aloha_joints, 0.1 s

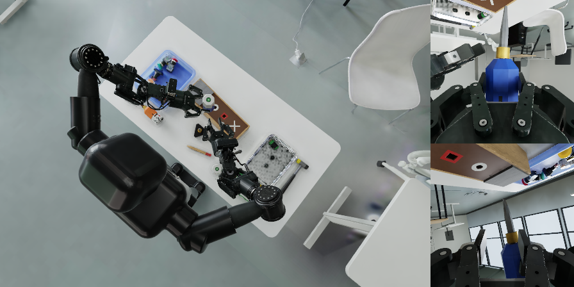R joints 87 -29 -37 111 -79 -37 -18, 370 -9 218, 56 75 -36, -74 65 21, 42. L joints -100 40 43 -111 81 32 5, 394 47 267, 54 -76 -35, 81 58 0, 50. Camera 143 -203 1316, 14 11 -98, 65 -76 0
[-1.744, 0.694, 0.757, -1.944, 1.417, 0.566, 0.091, 0.57, 1.519, -0.510, -0.653, 1.931, -1.383, -0.645, -0.317, 0.48]

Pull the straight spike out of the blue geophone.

[-1.719, 0.718, 0.731, -1.946, 1.429, 0.548, 0.097, 0.09, 1.448, -0.544, -0.571, 1.881, -1.537, -0.553, -0.292, 0.48]
